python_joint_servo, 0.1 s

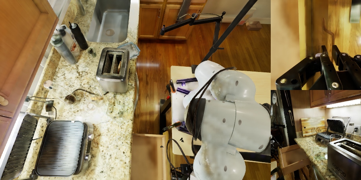R joints 51 42 28 -127 -68 133 46, 127 434 -93, 36 -22 -91, -93 -3 -36, 16. Camera 380 305 859, 3 -40 -91, -100 -8 0
arm.servo_j([0.889, 0.729, 0.485, -2.209, -1.193, 2.320, 0.800])
arm.gripper.move(0.016)

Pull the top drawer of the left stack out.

arm.servo_j([0.716, 0.477, 0.569, -2.432, -1.146, 2.484, 0.705])
